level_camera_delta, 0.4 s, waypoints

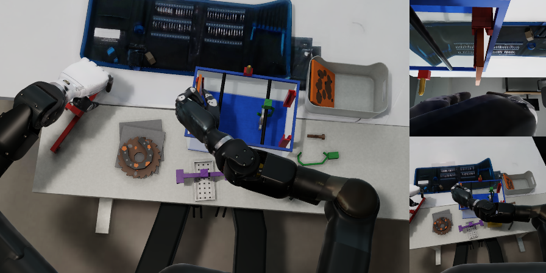R -16 1078 387, 12 56 82, -99 2 13, 20, tips -33 89 167, -36 134 178, -33 94 115, -52 95 112, -70 99 108. L -238 1123 385, 14 98 -10, 56 0 83, 33, tips 3 89 164, 5 144 178, 14 99 111, 32 102 111, 50 107 111. Camera 1279, 0 97 25, 100 0 0

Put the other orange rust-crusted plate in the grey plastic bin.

R501526501500501501506t500501500 L500500500500500500507t500500500i500499500
